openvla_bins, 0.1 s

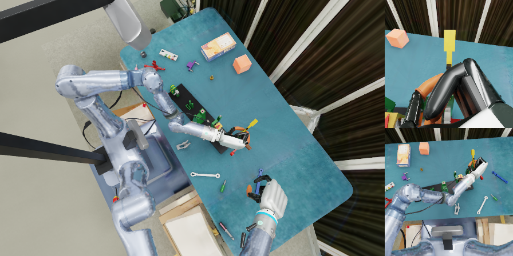R 208 195 662, -52 -41 74, 80 -55 26, 18, tips -35 95 111, -58 112 138, -43 77 79, -57 76 66, -73 78 56. L 237 10 855, 62 -44 66, 69 71 -18, 10, tips 11 98 113, 34 115 139, 30 83 80, 44 81 69, 59 84 56. Camera 1051, 0 -24 -97

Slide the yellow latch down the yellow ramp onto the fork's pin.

128 128 128 128 128 128 55 128 128 128 128 128 128 128 128 128 128 128 128 128 128 128 128 128 128 128 128 128 41 128 128 128 128 128 128 128 128 128 128 128 128 128 128 128
